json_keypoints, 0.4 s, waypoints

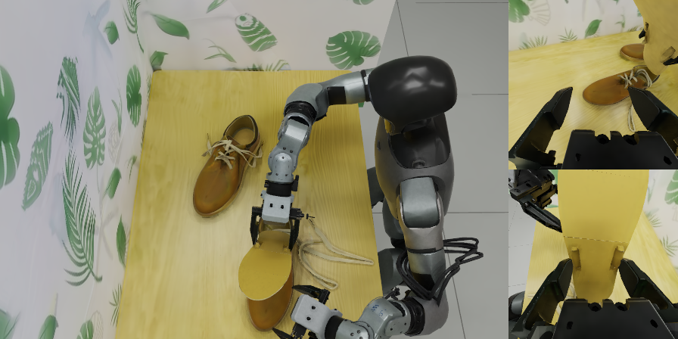R 266 181 198, 9 77 -64, 99 -12 -1, 62. L 235 299 171, 72 -45 -52, -44 -89 16, 82. Camera 291 575 1175, 1 -50 -86, -100 -3 0
{"right": {"points": [256.2, 89.0, 274.5, 226.0, 185.9, 198.6, 306.9, 176.0, 197.5]}, "left": {"points": [148.3, 353.6, 233.3, 212.8, 254.4, 178.7, 257.3, 344.5, 162.5]}}

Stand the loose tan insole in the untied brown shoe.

{"right": {"points": [248.8, 40.1, 217.2, 240.2, 137.2, 144.3, 280.3, 132.6, 144.7]}, "left": {"points": [148.2, 353.7, 233.2, 212.7, 254.4, 178.7, 257.3, 344.5, 162.5]}}
